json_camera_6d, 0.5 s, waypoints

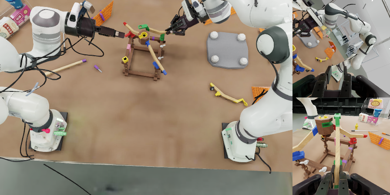R 122 -369 1208, -85 36 39, -23 -91 33, 12. L -104 -265 915, 97 17 15, 11 21 -97, 31. Camera 1205, 2 -35 -94
{"right": {"position": [0.122, -0.369, 1.208], "rotation": [-0.477, -0.189, -0.858, -0.235, -0.914, 0.332], "gripper": 0.012}, "left": {"position": [-0.104, -0.265, 0.915], "rotation": [0.200, -0.963, -0.181, 0.114, 0.206, -0.972], "gripper": 0.031}}

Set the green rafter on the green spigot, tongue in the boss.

{"right": {"position": [0.121, -0.365, 1.221], "rotation": [-0.483, -0.177, -0.857, -0.240, -0.915, 0.325], "gripper": 0.000}, "left": {"position": [-0.104, -0.265, 0.915], "rotation": [0.198, -0.963, -0.181, 0.114, 0.206, -0.972], "gripper": 0.031}}
